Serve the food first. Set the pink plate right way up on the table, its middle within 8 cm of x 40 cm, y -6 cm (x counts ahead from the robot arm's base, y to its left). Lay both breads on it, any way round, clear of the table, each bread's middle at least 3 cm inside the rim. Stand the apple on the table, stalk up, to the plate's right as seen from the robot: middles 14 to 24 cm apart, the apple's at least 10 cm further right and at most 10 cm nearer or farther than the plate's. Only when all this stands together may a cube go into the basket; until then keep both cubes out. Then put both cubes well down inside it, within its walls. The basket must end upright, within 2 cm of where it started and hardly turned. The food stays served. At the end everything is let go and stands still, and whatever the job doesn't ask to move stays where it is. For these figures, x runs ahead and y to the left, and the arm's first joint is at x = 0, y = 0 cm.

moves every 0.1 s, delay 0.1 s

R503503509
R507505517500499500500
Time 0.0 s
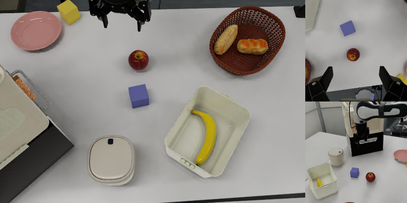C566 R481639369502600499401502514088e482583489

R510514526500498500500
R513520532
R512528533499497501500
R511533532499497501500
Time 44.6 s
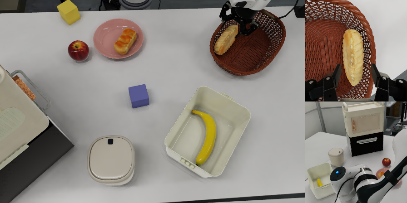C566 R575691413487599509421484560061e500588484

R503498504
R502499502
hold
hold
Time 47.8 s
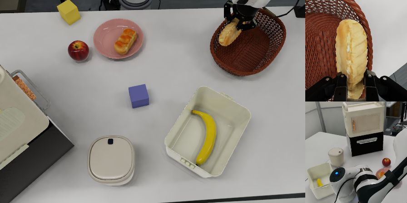C566 R576689416487598511422482561025e500588485

R493493501
R494499501501497500490
R494499500500497500490
R495499500
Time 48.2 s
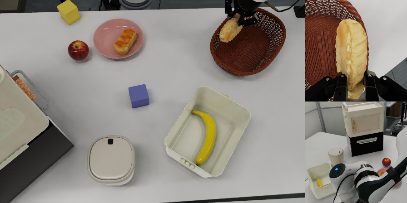C566 R576685416486598511422482560025e500587487

R495499500
R496499501
R497499501
R498499502
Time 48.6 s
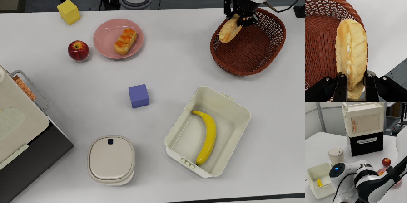C566 R575685416486598511421482559025e499586487

hold
hold
hold
R502501499
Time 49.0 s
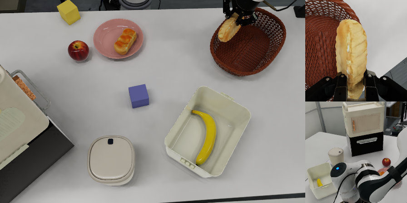C566 R574685417486598511421482559025e499586488

R502501498
R502501498
R502501498
R502501498
R502501499
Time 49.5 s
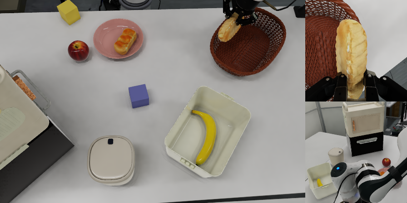C566 R574685416486598511421482559025e499586488

R501501499
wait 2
R490499500
R480496501
R466494502501499500490
R456491503
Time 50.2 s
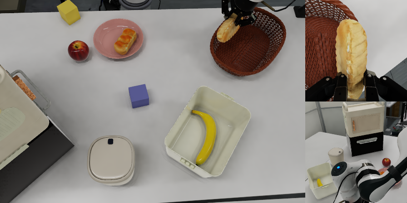C566 R572685416486598511421482559025e498585489

R449490504499498500490
R446490504498497500490
R445491505498497500490
R445492506498497500490
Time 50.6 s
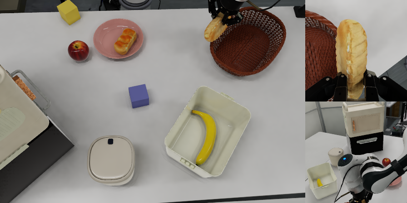C566 R559683416487598512420482558025e495582496

R446493507
R446494507
R447494507498498500490
R447494506498497500490
